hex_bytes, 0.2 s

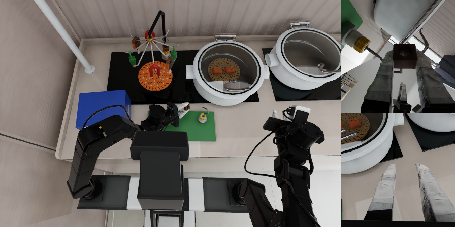R 380 603 242, 27 42 87, 96 0 -29, 28. L 57 730 320, 78 28 56, -13 -81 58, 26. Camera 844, -1 93 37, 100 1 0

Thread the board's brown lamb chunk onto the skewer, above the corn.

800800800800800800B9E7D98438876C379B7ACDBA
